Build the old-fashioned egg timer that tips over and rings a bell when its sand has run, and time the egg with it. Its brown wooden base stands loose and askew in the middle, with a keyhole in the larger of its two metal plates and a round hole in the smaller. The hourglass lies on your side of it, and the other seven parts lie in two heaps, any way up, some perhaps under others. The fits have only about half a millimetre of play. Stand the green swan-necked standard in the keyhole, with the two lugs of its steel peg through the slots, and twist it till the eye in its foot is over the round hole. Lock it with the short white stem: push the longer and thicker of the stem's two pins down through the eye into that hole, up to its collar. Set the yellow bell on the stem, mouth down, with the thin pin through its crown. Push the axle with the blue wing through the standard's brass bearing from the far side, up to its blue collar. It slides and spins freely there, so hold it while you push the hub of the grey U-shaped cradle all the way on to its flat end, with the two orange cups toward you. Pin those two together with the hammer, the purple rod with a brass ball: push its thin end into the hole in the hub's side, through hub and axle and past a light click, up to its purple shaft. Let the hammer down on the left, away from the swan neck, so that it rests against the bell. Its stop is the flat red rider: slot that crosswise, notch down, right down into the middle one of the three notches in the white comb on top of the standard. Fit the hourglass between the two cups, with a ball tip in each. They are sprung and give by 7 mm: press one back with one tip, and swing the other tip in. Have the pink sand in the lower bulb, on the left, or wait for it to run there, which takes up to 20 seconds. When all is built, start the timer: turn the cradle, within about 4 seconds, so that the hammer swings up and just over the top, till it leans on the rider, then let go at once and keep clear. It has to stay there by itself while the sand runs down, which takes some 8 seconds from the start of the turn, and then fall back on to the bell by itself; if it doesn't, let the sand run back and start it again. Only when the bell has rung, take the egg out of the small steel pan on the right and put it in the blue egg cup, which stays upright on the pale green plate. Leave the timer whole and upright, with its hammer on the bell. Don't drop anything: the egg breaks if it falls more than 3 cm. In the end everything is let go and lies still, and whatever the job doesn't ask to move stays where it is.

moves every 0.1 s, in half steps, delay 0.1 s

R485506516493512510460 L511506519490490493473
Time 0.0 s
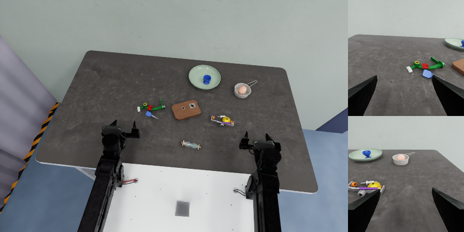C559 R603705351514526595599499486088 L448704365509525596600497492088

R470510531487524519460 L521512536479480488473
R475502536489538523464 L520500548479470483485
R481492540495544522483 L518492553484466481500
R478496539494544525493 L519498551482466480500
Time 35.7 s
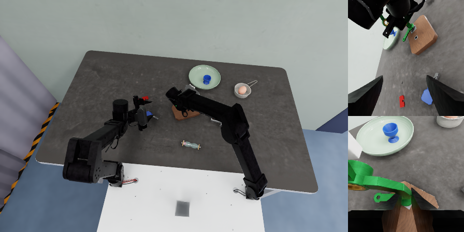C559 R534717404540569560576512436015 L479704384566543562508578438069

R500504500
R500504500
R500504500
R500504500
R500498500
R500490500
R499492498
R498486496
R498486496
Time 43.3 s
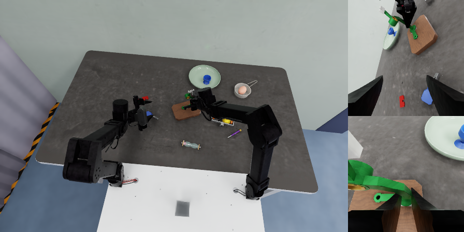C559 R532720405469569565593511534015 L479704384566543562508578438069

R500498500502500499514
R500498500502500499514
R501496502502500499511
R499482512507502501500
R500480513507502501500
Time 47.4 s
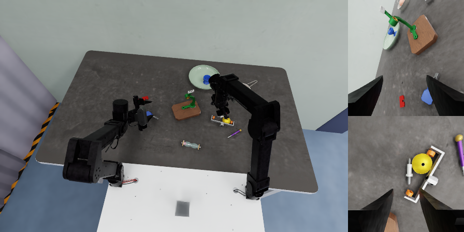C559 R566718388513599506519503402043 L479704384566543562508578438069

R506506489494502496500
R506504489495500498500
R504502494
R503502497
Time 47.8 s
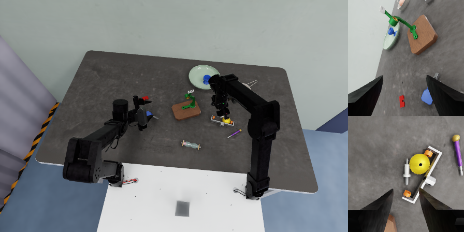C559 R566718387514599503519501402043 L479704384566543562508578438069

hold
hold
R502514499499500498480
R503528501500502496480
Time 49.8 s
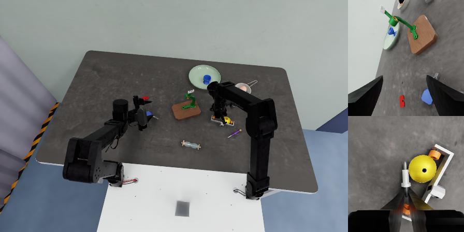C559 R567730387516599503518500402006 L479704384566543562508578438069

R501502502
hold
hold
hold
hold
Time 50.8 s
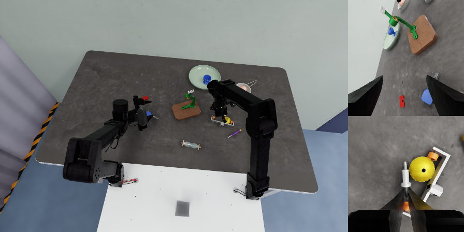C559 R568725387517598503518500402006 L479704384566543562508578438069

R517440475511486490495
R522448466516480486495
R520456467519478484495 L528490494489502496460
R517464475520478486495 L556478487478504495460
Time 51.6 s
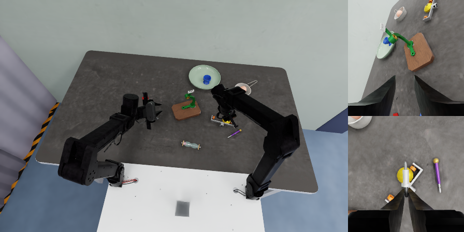C559 R573710376528593525539514409006 L492698381570549552509567426029

R507468481520480486495 L558484482468500493500
R504468480520478486495 L562480482465502492500
R502470486519482489495 L552482485470502492500
R500470487521480488495 L554484484468502493500
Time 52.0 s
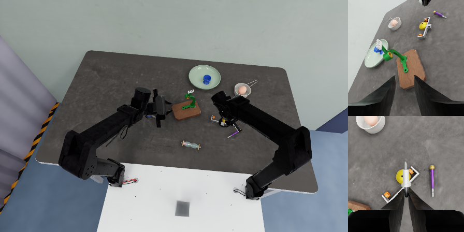C559 R574706371530587539551520416006 L504693378574554541510551415029

R500468485522478485495 L561482480463502491500
R498472490518482487495 L550484484470502492500
R495472489520480486495 L549484482468502493500
R491470484524476485495 L560480481463504491500
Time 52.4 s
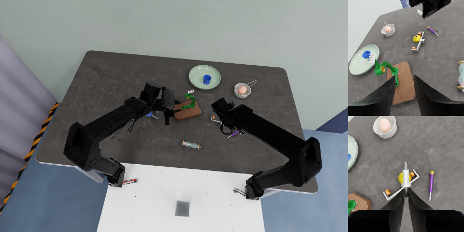C559 R574702368531579552563524426006 L514689376577557530511534407029

R494472492517484490495 L545486484472504493500
R491474495519484489495 L541488483470504492500
R484472490524478485495 L552482483465504490500
R477466489527472483495 L559478479458506486500
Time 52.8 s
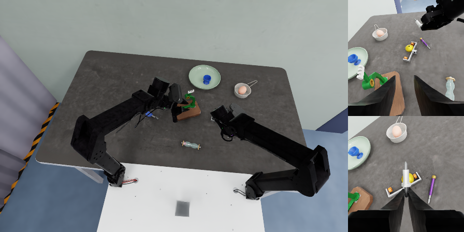C559 R572699365530570564574526438006 L524686374580557517510515402029

R474466492527472483495 L554480479455506488500
R469468495527472483495 L549482482455506488500
R465470496529474482495 L546484481455506488500
R462470500530474484495 L538486482456506490500
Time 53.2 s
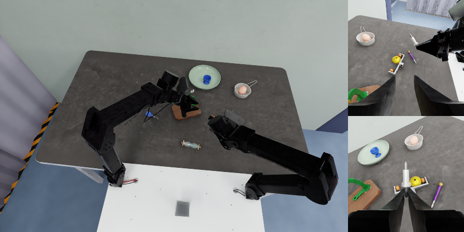C559 R566695363524556579587525457006 L534681371585552500508488401029

R461472501528474485495 L533488485457506489500
R456472505528474485495 L527492487462506489500
R457476507525476486495 L522498490467506491500
R466478507520482491495 L517498494477504493500
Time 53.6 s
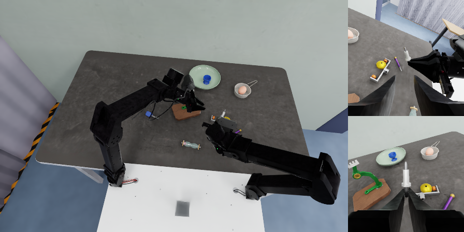C559 R559693362514540590595519476006 L540679369588545485503463407029

R471480504517486494495 L515500495487502495500
R476482505514488496495 L516502497494500496500
R480484505512490497495 L516504497
R480484505510492498495 L514506496
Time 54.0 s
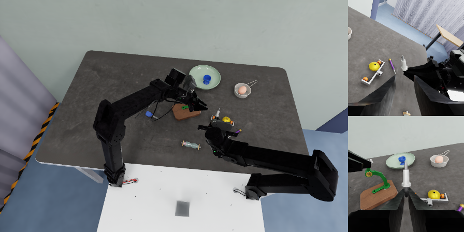C559 R554692363508532594598515486006 L542679368589541481502455411029

R481486502511492499495 L512508497497502499500
R481486502509492500495 L513510499
R482486504509492500495 L514510498
R487488501507494501495 L510504498
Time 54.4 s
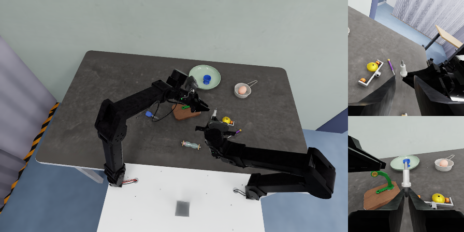C559 R551691364505528596599513491006 L544680368589541480501454411029

R494488501505496502495 L506502499
R496488500 L503502503
R496490500 L503502503
R498490501 L503504503
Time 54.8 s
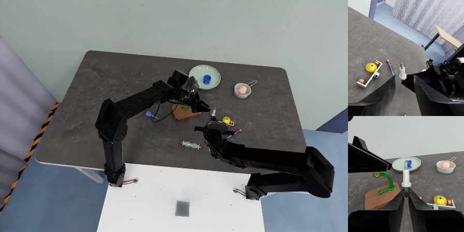C559 R550691364504526596599512493006 L545680367589540480501454411029

R498490501 L503504501
R498494501
hold
hold
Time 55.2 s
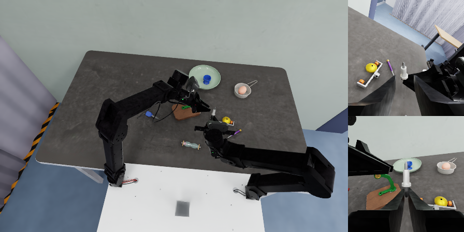C559 R550690364503525597599513493006 L545680368589540480501454411029

hold
hold
L513506499498500501500
L521510497496502502500
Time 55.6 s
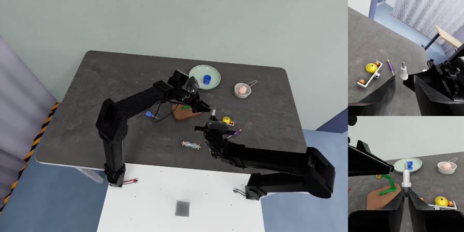C559 R550690364503525597599514494006 L545681368589540480501454411029

L521510497
L516506497497500503500
L515504500
L514504498
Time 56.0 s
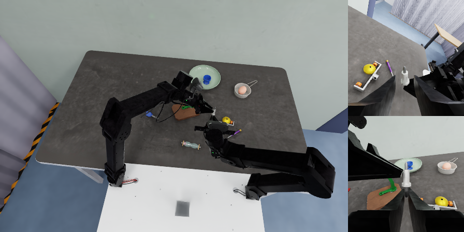C559 R550690364503525597599514494006 L549682367588541478500453412029

L513508499495500503500
L511506499
L508504498
L508502498
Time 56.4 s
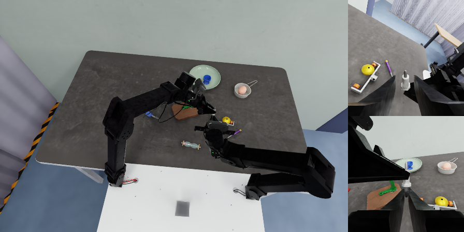C559 R550690364503525597599514494006 L552684367588542477500452412029

L504500500500498500470
L502500499500498500470
L500500500498500501485
L498500501498498501491
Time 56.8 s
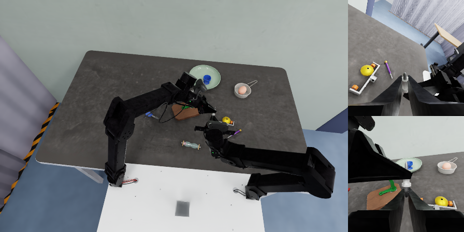C559 R550690364503525597599514494006 L553684366588542477500452412009

L498500501498500501491
L498500501500500500491
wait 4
R500500500500500500518
R500498500500500500518
R500500500500500500513
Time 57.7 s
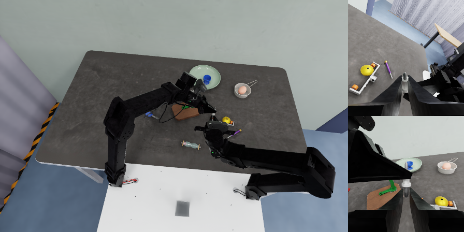C559 R550690364503525597599514494015 L552684366588542477500451413009

hold
hold
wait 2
R499494478
R500490456
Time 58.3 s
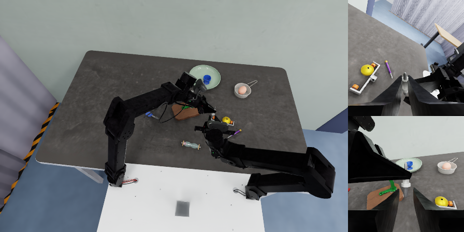C559 R549690363502525597599514494023 L552684367588542477501452413009

R512498464498496496500
R523508483497492495500
R528522507495484494540 L476514505506494499491
R526528523494478492540 L450528512513490499491
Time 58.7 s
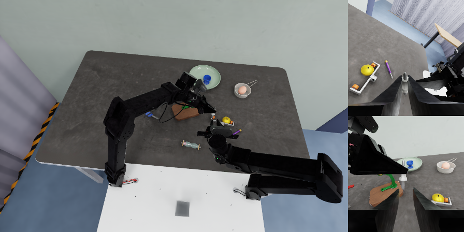C559 R552689358499526597599513498030 L552685366588542478501452412009

R521526530497476493533 L439530521519488498491
R517524532497472493515 L443530529524486495491
R518522534497470493505 L444530532524486495491
R517522532497470493500 L446528536524486495491
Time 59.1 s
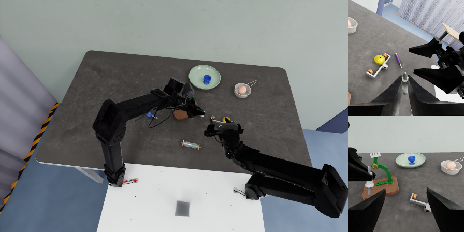C559 R558695364487530594599508511069 L540691369589543489507460409009

R513520529497468493500 L451530542524486495491
R512518525497468493500 L456532549526484495491
R508518523497468493500 L457532551526484495491
R507516519497468493500 L464530556526484495491
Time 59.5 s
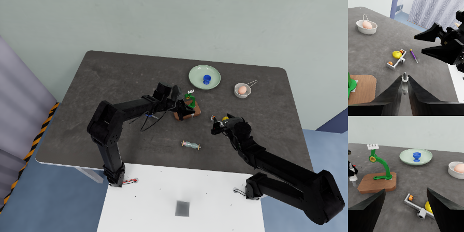C559 R562700370473535590596505527070 L530699376591542503516473405009

R506508517498468492500 L469530563524484495491
R503502516499470494500 L472534564522484496491
R501504511499470494500 L480532562522486496491
R499504507497472495500 L487526557521488497491
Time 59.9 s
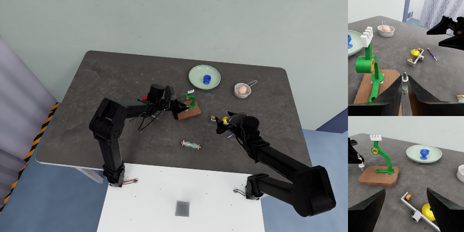C559 R565703374459539583590502543070 L524706387591538517525485404009

R497500503497476495500 L491522546516490497491
R497500503497480495500 L492518539513492499491
R498500501498488496500 L497512526508494498491
R497500499502494499500 L498512521506496499491
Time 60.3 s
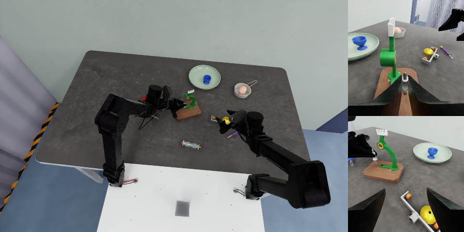C559 R565704375451543576584500555070 L522710394590535525529493405009

L499512518506496499491
R498496501 L497514517
L499512516
L499512516504496498491
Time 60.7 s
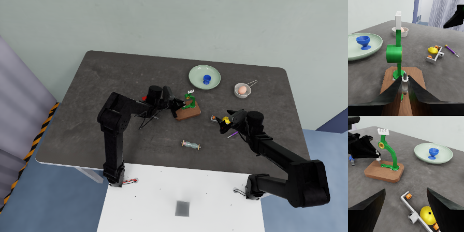C559 R565703375450543575583500556070 L521712397590534528531496405009

L500512513
L498512514504496498491
L498510510
L499506507
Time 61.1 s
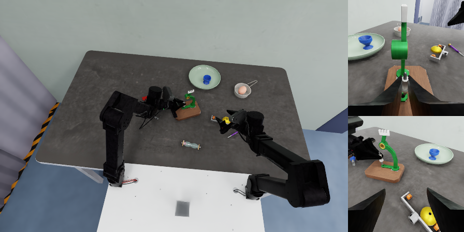C559 R565703375449542575583500556070 L521714399590533529532498405009

L500502504
L500502504
L499504503
L499502503
hold
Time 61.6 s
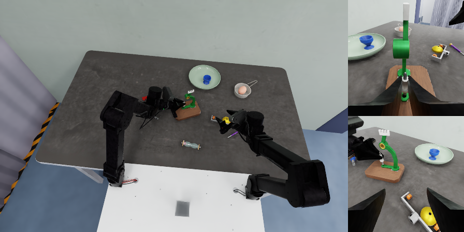C559 R565703375449542575583500556070 L521715399590533530532498405009

hold
hold
L500502500
L500504500
L498506501
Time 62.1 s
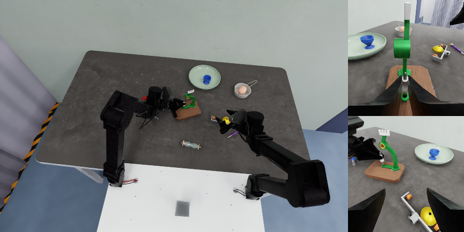C559 R565703375449542575583500556070 L521715399589533530533498405009

L500508500
L500508500
L500508500
L499508498
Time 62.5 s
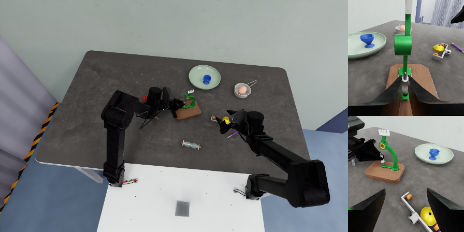C559 R565703375449542575583500556070 L521716400589533530533498406009

L499508498
L500506500
hold
hold
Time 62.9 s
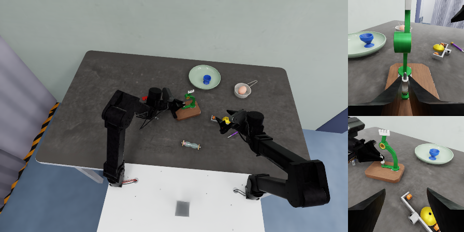C559 R565703375449542575583500556070 L521717400590532530532498405009

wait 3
L499508498
L499514498502500499491
L500514500
L502510499
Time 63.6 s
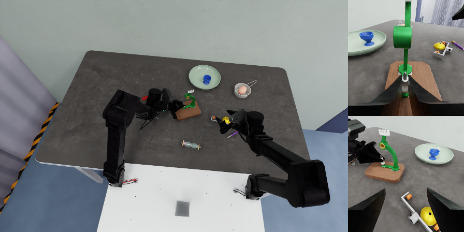C559 R565703375449542575583500556070 L521719400589533530533498406009

L502506499
L500506500
L499506498
L499510498
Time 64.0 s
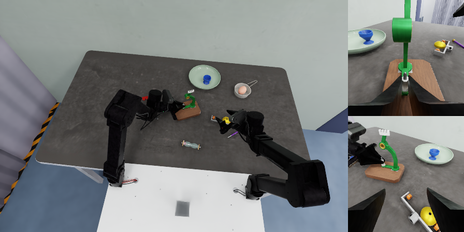C559 R565703375449542575583500556070 L521721400590532530532499405009

L499510498
L499508498
L499510498
L499510498
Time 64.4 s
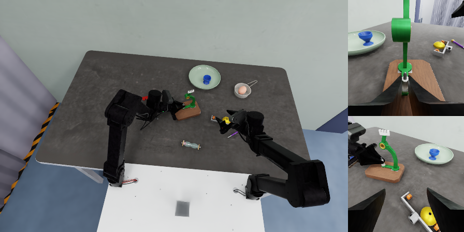C559 R565703375449542575583500556070 L521721400590530530532499405009

L499510498
L499508498
L499508498
L499510498
L499510498
L499506498
L500502500500500500491
L500502500500500500514
L500502500500500500514
L499502498498500501510
L501494497
L501492497
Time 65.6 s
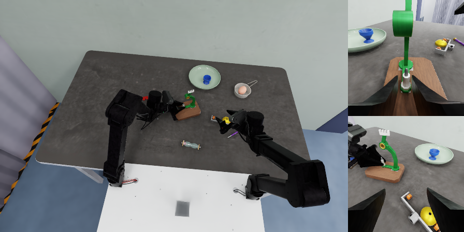C559 R565703375449542575583500556070 L521722400590532531533499406022

L502492499
L502494499
R507510506486502493505 L477488493
R517520512473506488505 L456482485501502502500
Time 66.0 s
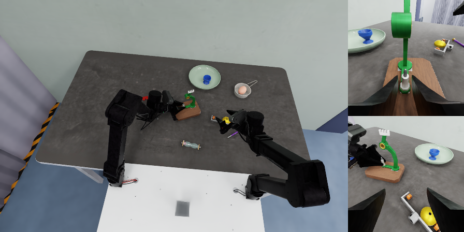C559 R565704375449543575583500556071 L521721399590531530532499405022

R523526516465510485500 L440484484505504511500
R524530513462512485500 L439492482506506517500
R523530511462512485500 L436500481508510527540
R522528510461510483500 L436504481509514533540
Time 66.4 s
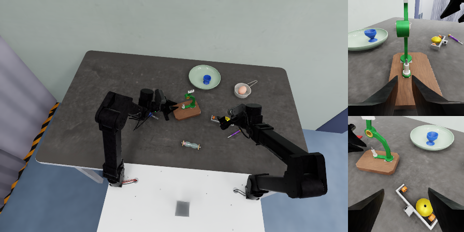C559 R568707378457561566586504551074 L510718397588537530530504405029

R519526507461510483500 L436506481509516538526
R518526505461510483500 L437508478510516540507
R518526505462510485500 L438510480510516541500
R520524504462510485500 L441508481510516541500
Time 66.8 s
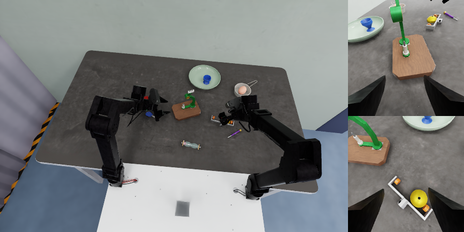C559 R571711381468579552589506545074 L498717394580554525520515403061

R516520501462510485500 L443508482510516541500
R515520500461510483500 L446506483510516541500
R514518498461510483500 L448506487510516541500
R516518497459512484500 L449504486510514541500
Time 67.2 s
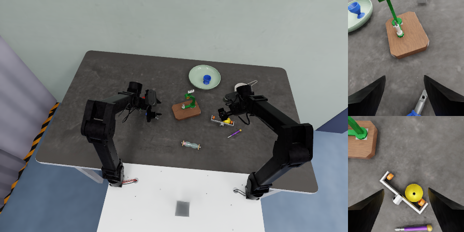C559 R574715383479592534592507539074 L488718392566571523506526404061

R515516495459512484500 L452504487510514541500
R515516493459512484500 L456504490510514541500
R511514490459510484500 L462502489510516541500
R510510489462510485500 L467502491509516538500
